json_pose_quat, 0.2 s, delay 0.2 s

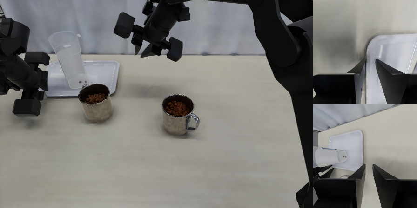R 458 17 131, 33 44 -84, -1 -89 -46, 14. L 407 312 24, 43 1 -90, 90 0 43, 20. Camera -82 -20 465, 70 -2 -71, -2 -100 1
{"right": {"position": [0.458, 0.017, 0.131], "rotation": [0.236, -0.958, 0.043, -0.160], "gripper": 0.014}, "left": {"position": [0.407, 0.312, 0.024], "rotation": [0.152, 0.690, 0.690, 0.159], "gripper": 0.020}}

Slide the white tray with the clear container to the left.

{"right": {"rotation": [0.235, -0.958, 0.043, -0.159], "gripper": 0.016}, "left": {"position": [0.410, 0.312, 0.019], "rotation": [0.153, 0.690, 0.690, 0.158], "gripper": 0.021}}
